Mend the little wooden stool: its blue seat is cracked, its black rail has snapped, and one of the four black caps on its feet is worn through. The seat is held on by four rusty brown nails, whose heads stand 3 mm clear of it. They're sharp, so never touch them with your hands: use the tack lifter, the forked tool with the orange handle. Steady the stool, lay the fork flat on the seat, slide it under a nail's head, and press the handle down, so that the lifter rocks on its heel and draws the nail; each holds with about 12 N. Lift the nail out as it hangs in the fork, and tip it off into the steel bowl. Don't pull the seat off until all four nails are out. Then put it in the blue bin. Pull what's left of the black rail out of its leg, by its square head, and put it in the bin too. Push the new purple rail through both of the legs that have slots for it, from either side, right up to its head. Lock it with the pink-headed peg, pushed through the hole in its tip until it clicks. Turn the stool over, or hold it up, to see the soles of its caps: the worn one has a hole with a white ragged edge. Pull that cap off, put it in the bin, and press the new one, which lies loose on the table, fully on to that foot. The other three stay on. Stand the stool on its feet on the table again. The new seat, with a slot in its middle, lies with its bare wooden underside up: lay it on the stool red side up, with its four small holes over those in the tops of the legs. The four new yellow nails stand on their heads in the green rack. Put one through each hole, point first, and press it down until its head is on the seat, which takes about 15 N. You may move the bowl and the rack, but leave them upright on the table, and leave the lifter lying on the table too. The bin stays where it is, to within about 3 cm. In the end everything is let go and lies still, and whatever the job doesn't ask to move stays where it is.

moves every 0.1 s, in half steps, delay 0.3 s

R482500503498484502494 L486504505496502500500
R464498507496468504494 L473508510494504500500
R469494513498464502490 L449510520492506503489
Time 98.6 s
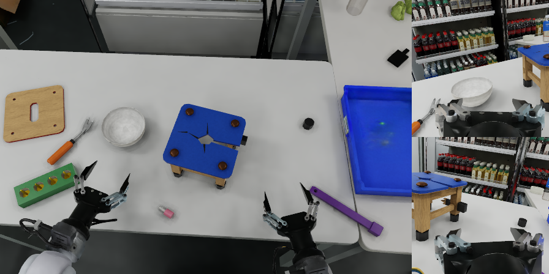C563 R541705321485524596597484519090e583687165 L437703332528529591593514467090e384678182

R467496513498462502493 L438514525488508503489
R467498513498462502489 L430514528486506503485
R469496513498464502492 L432514526488506503491
R467498513498464502489 L438512523490506503489
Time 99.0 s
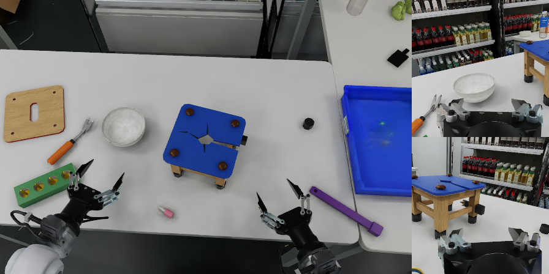C563 R533705322463526589591488541082e591686171 L431705334533534588592512461084e380675184

R463500513496462504493 L440514523488506503493
R467500513496464504490 L444512523488506503490
R469498513498466502493 L444510523490504503494
R469500511498468502491 L449510520492504503491
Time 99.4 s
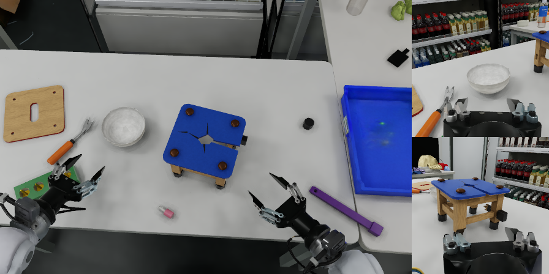C563 R525704323439526575576492564070e600685183 L420708338537542583589509455069e373670191

R469500511496470502494 L451510518492504503494
R473502510496472502492 L455510518492504501492
R475500510498472502494 L457512516490504501495
R475500512498474502492 L459512515490504503493
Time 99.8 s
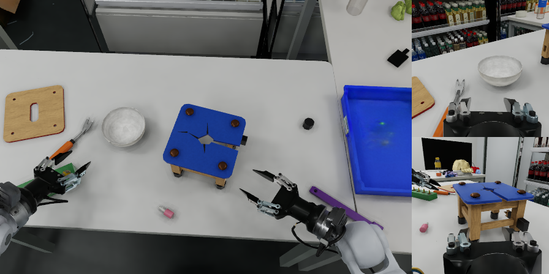C563 R518704324422526557558495581059e604685198 L410710342540548578587507451059e368666197

R473498510498474504495 L461510515492504503495
R475498508498476504493 L465510513494504500494
R479500510498478502500 L467510513494504500500
R487500507498488502500 L467508513494504500494
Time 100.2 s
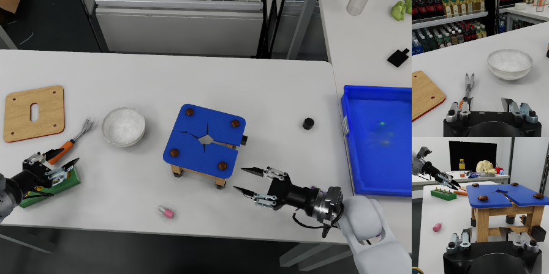C563 R513704325413526542542497591051e604685210 L403712345542553574585505448052e365662202

R495500506 L469506513494502500495
L481504508
L484504505496502500500
L486506505
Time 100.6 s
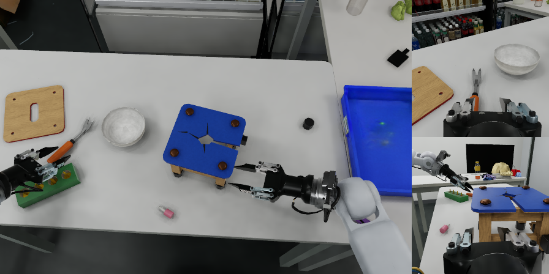C563 R509704326407524528529499596045e602685220 L396713347545556569583502444045e363659208

L481504508498500502500
L490504503
L488502505498502500495
L486502505496502500495
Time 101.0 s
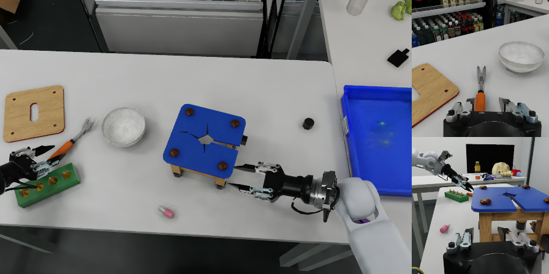C563 R509704326407524528529500596045e602686220 L393714348546558567582501443043e362658211

L481502508
L488502503498502502500
L494502500
hold
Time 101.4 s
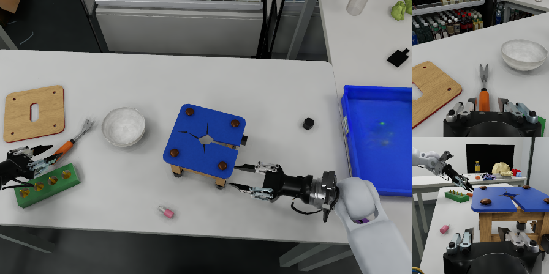C563 R509704326407524528529500596045e602686220 L391715349546559566582500443039e361657213

hold
hold
R486504505 L500512504
R473508508 L502522506
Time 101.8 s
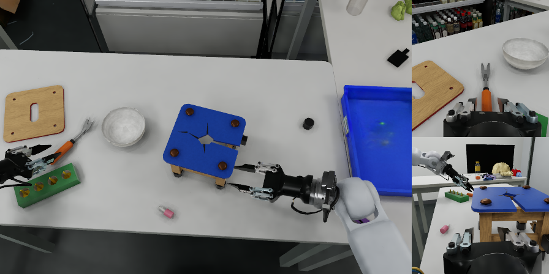C563 R509704326407524528529500596045e602686221 L390715349546560565581500442038e361657214

R465510511 L506528505
R467510513498500500500 L506528505
R481506510498500500460 L504528506500498498500
R494504504498500500460 L504528506
R502504502500500498468 L502518504500498500461
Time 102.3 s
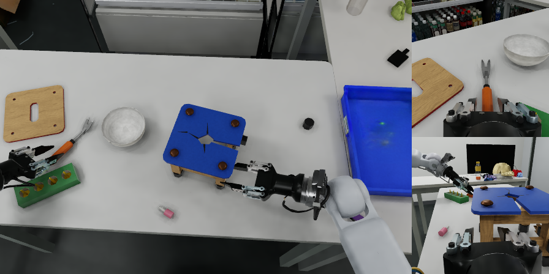C563 R503705328407523528528500596045e599687222 L391719350546560565581501442038e362659215

R502504502500500498477 L502506502500498500461
R502504500500500500477 L500500502500500500474
R502504500500500500477 L502500500500500500479
L502500500500500500479
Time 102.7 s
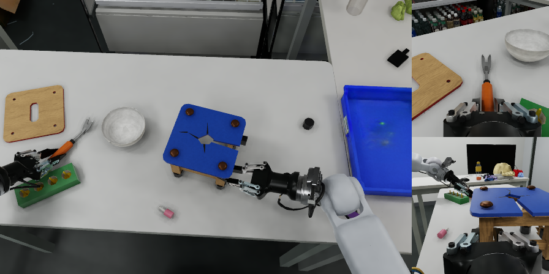C563 R502705328407523527528501596024e598688224 L391723351546560565582500443026e364661216

L502500500500500498479
L502476500
L502454500
L516434495502510502490
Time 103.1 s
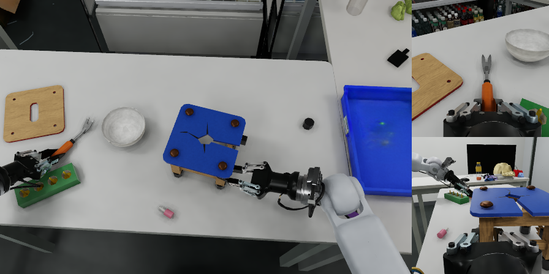C563 R502705329407523527528500596024e598688224 L391723351545560566582501443021e364661216

L529430488502518504490
L533432483500518502490
L521456490500510502490
L523458488500512502490
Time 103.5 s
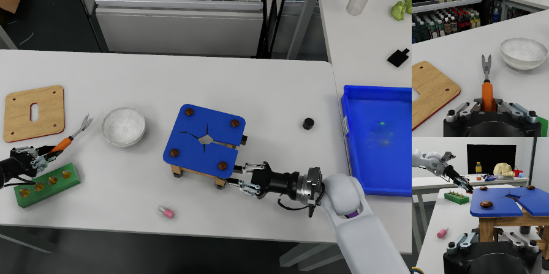C563 R502705329407523527528500596024e598688224 L393714350548560563580500439021e361657215

L533448481500516502490
L535430485502518504490
L523456490500512502490
L523456488498512504490
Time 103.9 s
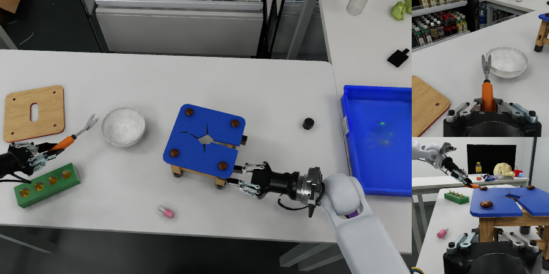C563 R502705329407523527528500596024e598688224 L398706347553561559574500433021e359651215

L531448481497514506490
L537430483497516508490e483432513
L525456488498510506490e487444509
L525460486497508510490
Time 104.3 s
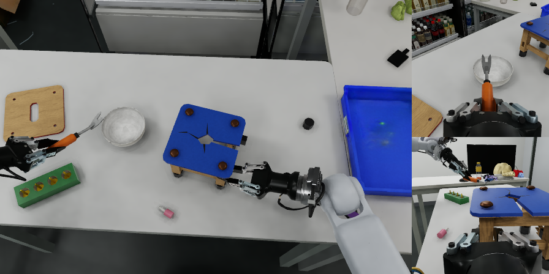C563 R502705329407523527528500596024e598688224 L404695344557563552566502425021e356644217

L532454479491510511490
L541430481493514513490
L523460488497508510490
L533474481493508511490e502384520
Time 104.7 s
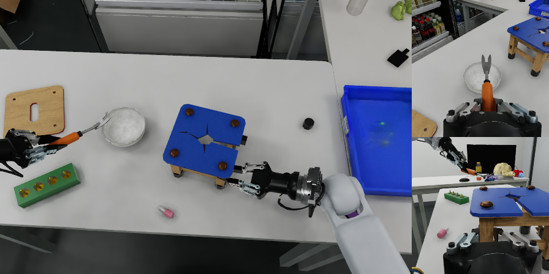C563 R502705329407523527528500596024e598688224 L409685341557568546561502420021e354632219

L546474472489510513490e508356527
L548468474491514519490
L554488468491512515490
L561496465491512515490
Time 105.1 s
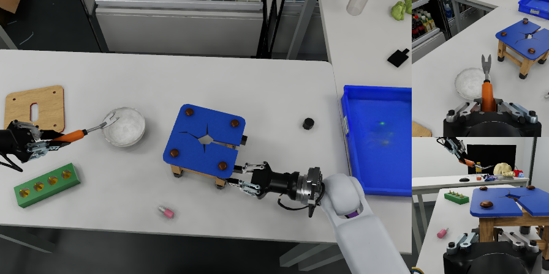C563 R502705329407523527528500596024e598688224 L416676337555574539556503417021e353614222

L565500463489512515490e529412534
L563504463491512515490e537406537
L555510465491510515490
L549514466491508511490
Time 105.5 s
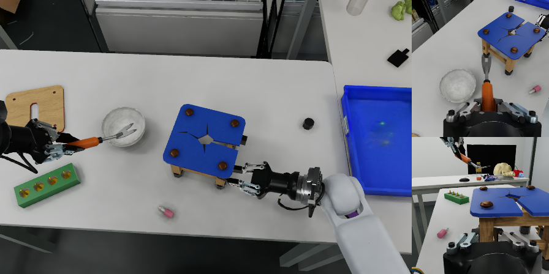C563 R502705329407523527528500596024e598688224 L426673331549582529549502413021e356596228

L540508477495508508490
L529504484496506504490e540436523
L521510490498504502490e542434523
L507518493498502506490
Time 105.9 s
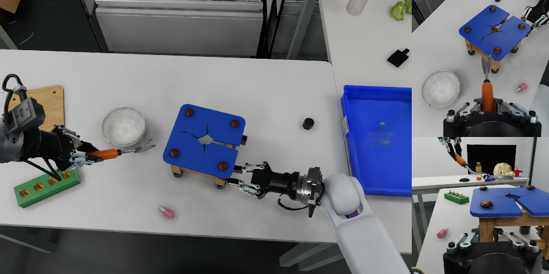C563 R502705329407523527528500596024e598688224 L437674325543588522543501410021e363582235

L509520491
L512514495
L512512495498502502490e530466520
L514510497e538458521
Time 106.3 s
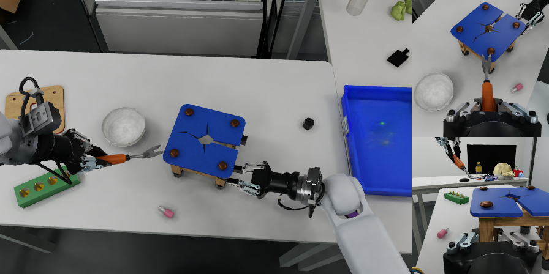C563 R502705329407523527528500596024e598688224 L441676324541589520541501409021e369573239

L508514495
L505512494
L504506496e513488509
Le513486507
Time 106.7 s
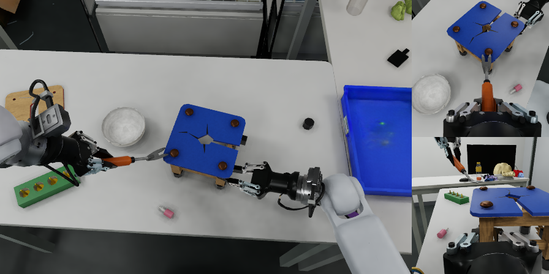C563 R502705329407523527528500596024e598688224 L443678323541589519540501408021e373569242

hold
hold
hold
hold
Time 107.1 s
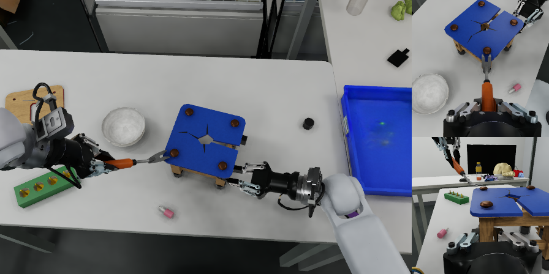C563 R502705329407523527528500596024e598688224 L444679323540590519540501408021e375568243

L502506498498500502490
L504514496
L510514499
L516510503
L523506506e524486522
L525504508e526484524
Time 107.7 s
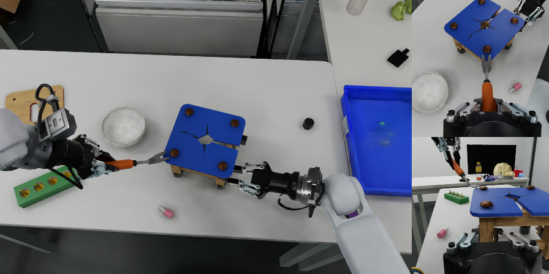C563 R502705329407523527528500596024e598688224 L444681322540590518540501408021e376567245

L523504510
L523504510500500498490
L510510505505500488490
L498518498510500477490e456542479
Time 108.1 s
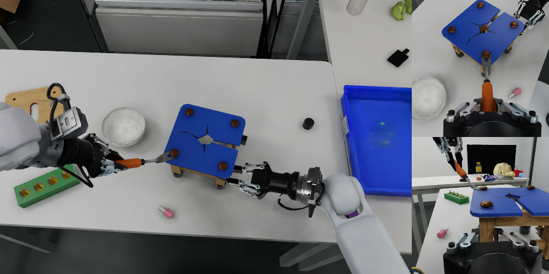C563 R502705329407523527528500596024e598688224 L448681324540590518540501408021e379566248

L494522495512500471490
R498502498 L494522495512500473490
R498502498 L496522494510498473490
R498502498 L496524494510498471490
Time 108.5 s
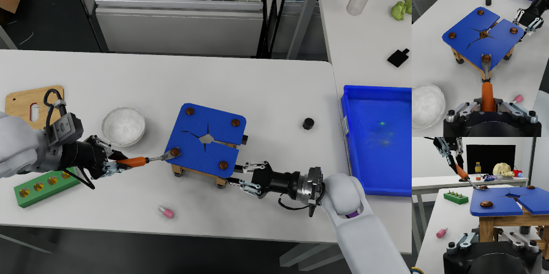C563 R502705329407523528528500596024e598688224 L450683325547586521540501408021e375570248

L496524496510500471490
L496524496510500471490
L494526498510498473490
R498502498 L494530498510498473490
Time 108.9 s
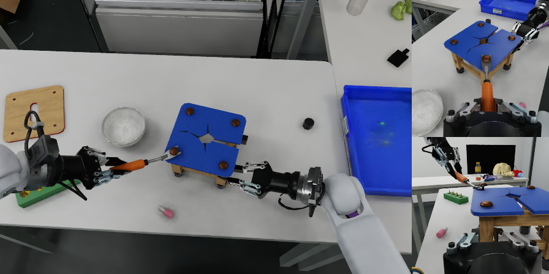C563 R502705329407523528528500596024e598688224 L449688324565570529540501408021e365584242

L494514500505500486490
L494500500
L498470502e492502475
L500454500e491498465
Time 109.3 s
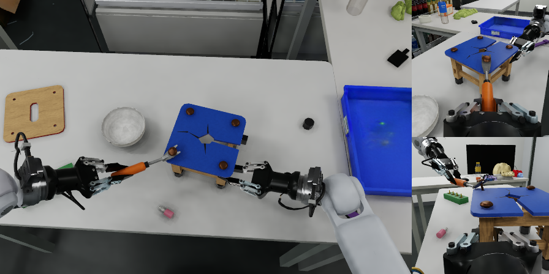C563 R502705329407523528528500596024e598688224 L449692324576555534540501408021e359596240

L500454498504500500490
L496462494508502503490
L482474479517508511490
L472478472525514516490
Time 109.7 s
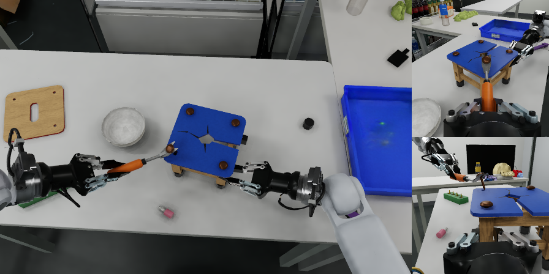C563 R502705329407523528528500596024e598688224 L448687324577554534540501408021e358596235

L467482469529514516490
L463482469530512518490
L463486469528512518490
L466486473528514518490
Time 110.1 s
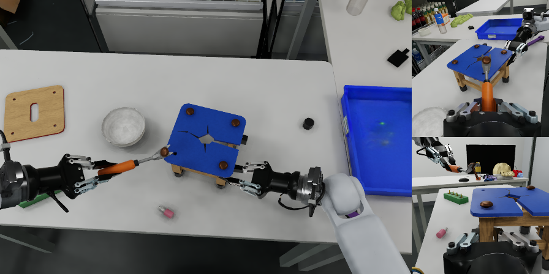C563 R502705329407523528528500596024e598688224 L444681321575555537533518407021e358591228

L464490481528514518490
L463492487530514518490
L461498495530514518490
L462500501530512518490e492512471
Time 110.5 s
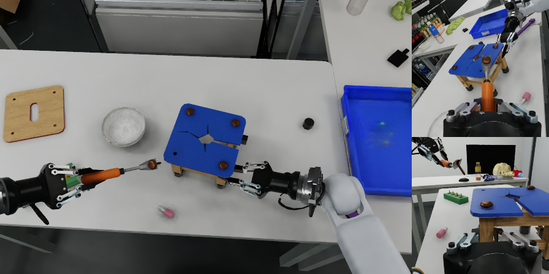C563 R502705329407523528528500596024e598688224 L436678316572556542519542411021e361581222

L459502513530512518490e486526471
L459504519529512516490
L458506526529512516490
L458510527527512516490
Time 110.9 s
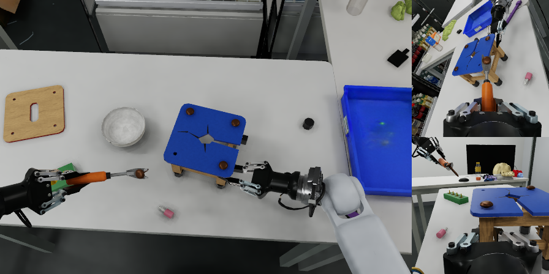C563 R502705329407523528528500596024e598688224 L429678315569556547503562422021e362579217

L456512530521508512490
L456512532517504511490
L456512532511502507490
L458510529504498504490e488534501
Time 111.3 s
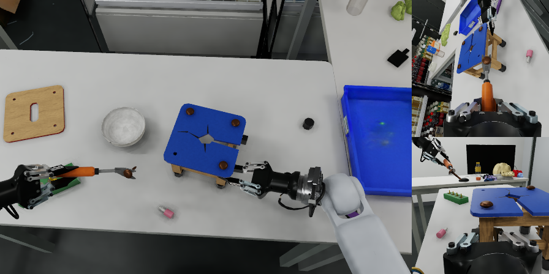C563 R502705329407523528528500596024e598688224 L421679320567553551488576437021e359585215

L454512532498494502490
L456510532494492498490
R498502498 L456510532486488495490
L456512532479484494490
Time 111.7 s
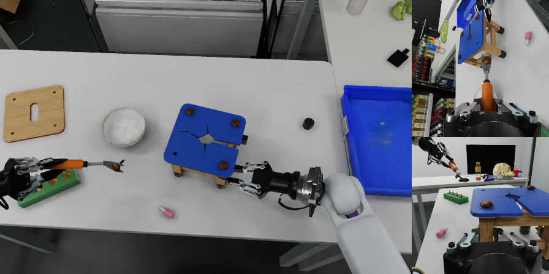C563 R502705329407523528528500596024e598688224 L413682326565553554484579441021e357591216

R498502498 L458510531475482492490
R498502498 L458510531473480490490
L465510533473478488490
R498502498 L469512533473478488490
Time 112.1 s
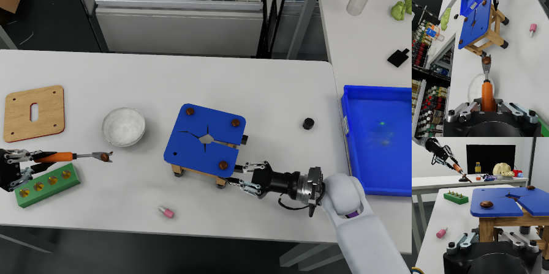C563 R502705329407523528528500596024e598688224 L406684330563557553491573432021e355595217

L481512532473480488490
L487510533473478488490e490596505
R498502498 L499510534473478488490
L509506537475480486490
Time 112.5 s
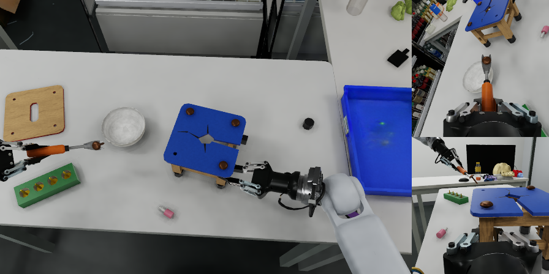C563 R502705329407523528528500596024e598688224 L399687335560563549508557418021e354603220

L519504539475480486490
L525504540475478486490
L531504536477480486490
L526510526481484490490
